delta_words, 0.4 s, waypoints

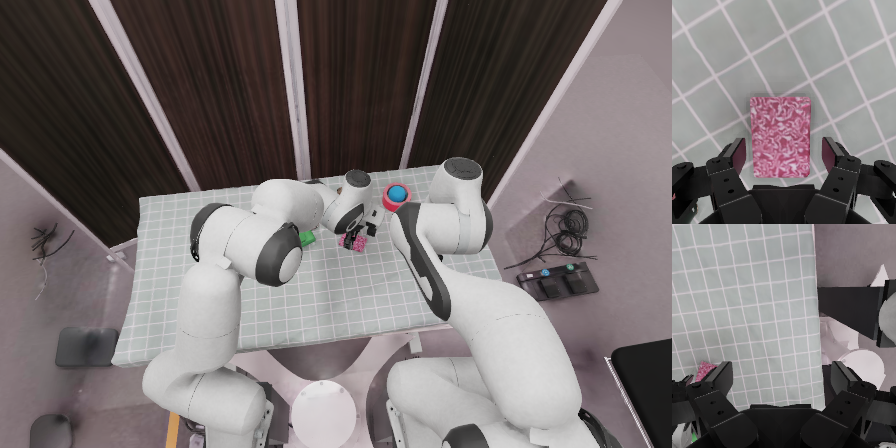R 224 893 447, -3 100 -4, 1 -4 -100, 85. L 57 1157 637, 0 100 0, -36 0 -93, 66. Camera 1193, 0 86 51, 100 0 0

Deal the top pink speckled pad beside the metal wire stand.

L right 3 down 17 away 3 tipaway 0
